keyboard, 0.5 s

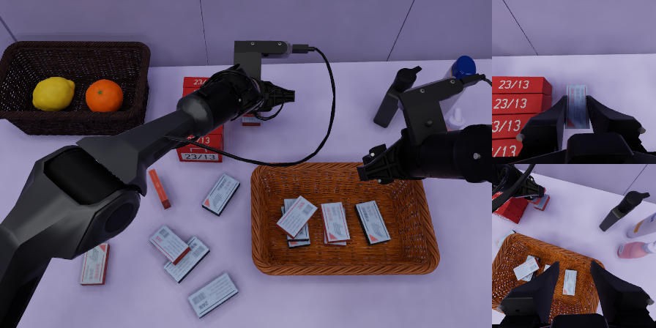R 221 540 302, -18 87 46, 94 1 34, 55. L 10 628 488, 6 82 57, 100 -4 -5, 33. Camera 685, 0 88 47, 100 0 0

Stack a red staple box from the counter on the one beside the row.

R> d15 f9 s13 e1 z3 L> f17 j1 x1
